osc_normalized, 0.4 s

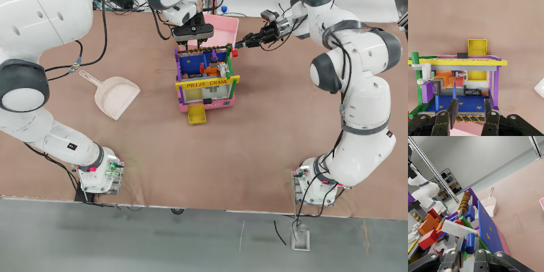R 535 -121 260, -31 93 -22, 84 16 -51, 14. L 368 81 426, 0 0 -100, -22 98 0, 36. Camera -207 10 1090, 32 1 -95, 5 -100 1

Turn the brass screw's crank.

[-0.066, -0.019, -0.010, 0.007, 0.005, -0.001, 0.99, -0.002, -0.002, 0.003, 0.000, 0.000, 0.000, 0.14]
